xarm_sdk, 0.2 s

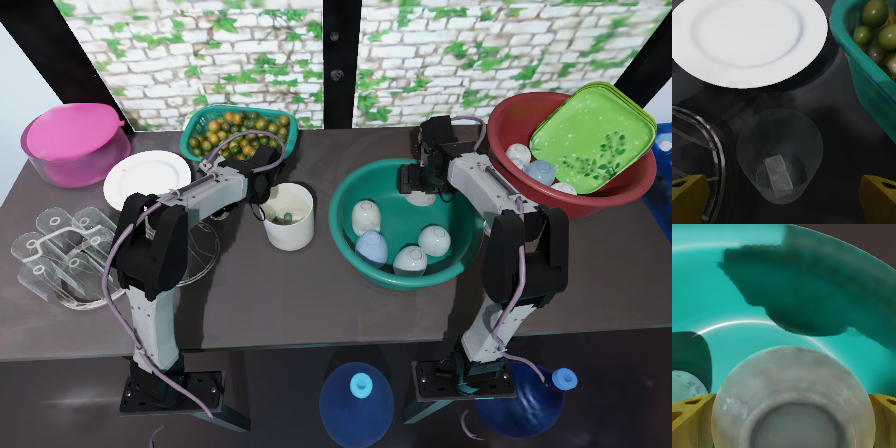R 426 -270 140, 46 -3 -89, -6 -100 0, 73. L 447 241 124, 50 67 -55, 81 -58 2, 76. Camera -147 -27 854, 55 -3 -84, -4 -100 0
right.set_servo_cartesian([426.1, -269.6, 139.6, -179.9, -27.7, -3.4])
right.set_gripper_position(662)
left.set_servo_cartesian([447.0, 240.9, 124.0, 178.4, -56.7, 55.6])
left.set_gripper_position(683)

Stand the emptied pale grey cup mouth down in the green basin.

right.set_servo_cartesian([428.8, -269.5, 106.1, -179.8, -28.5, -2.5])
right.set_gripper_position(295)
left.set_servo_cartesian([452.8, 251.7, 103.0, 180.7, -55.9, 53.1])
left.set_gripper_position(682)
